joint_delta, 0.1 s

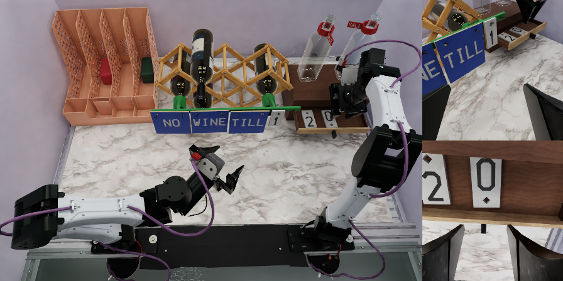R joints -16 104 95 -62 -7 -18, 375 -394 142, 34 3 -94, 8 -100 -1, 49. L joints -79 61 27 41 -34 3, 173 -10 236, 73 -67 9, -68 -74 0, 86. Camera -170 42 941, 49 -1 -87, -1 -100 0

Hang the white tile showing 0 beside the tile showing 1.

R504512458543514516501 L500500500500500500501
